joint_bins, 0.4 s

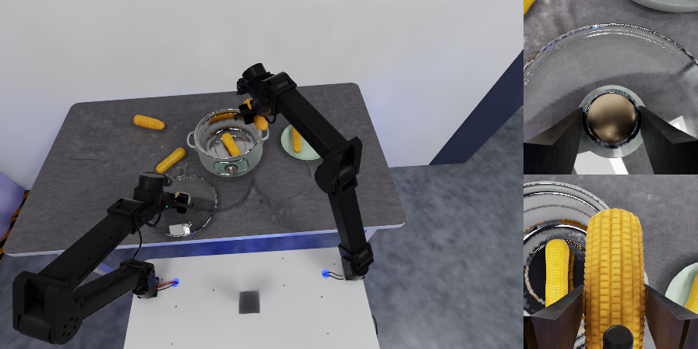R joints 30 123 129 -63 5 8, 465 -53 217, 52 19 -83, 34 -94 0, 46. L joints -18 58 30 -24 1 0, 257 222 75, 59 -20 -78, -31 -95 1, 46. Camera -199 -40 860, 55 -2 -83, -7 -100 -3

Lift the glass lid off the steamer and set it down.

128 128 128 128 128 128 2 128 131 121 138 128 128 1
